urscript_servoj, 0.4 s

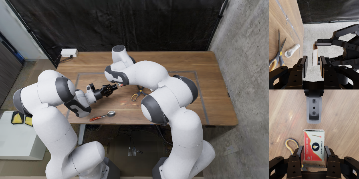R joints 32 25 -1 -104 1 129 -133, 555 80 166, 0 0 -100, 88 47 0, 33. L joints 25 28 -9 -137 -100 97 31, 521 143 146, 47 -88 -1, 1 0 100, 22. Camera -97 -27 1106, 53 2 -85, 1 -100 -2
servoj([0.5515, 0.4334, -0.0169, -1.8189, 0.0127, 2.2502, -2.3186]) # right
rq_move(155) # right
servoj([0.4344, 0.4904, -0.1644, -2.3958, -1.7379, 1.7017, 0.5373]) # left
rq_move(188) # left

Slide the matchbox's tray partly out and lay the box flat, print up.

servoj([0.5477, 0.4339, -0.0137, -1.8157, 0.0127, 2.2474, -2.3186]) # right
rq_move(255) # right
servoj([0.4348, 0.4904, -0.1664, -2.3944, -1.7454, 1.7003, 0.5406]) # left
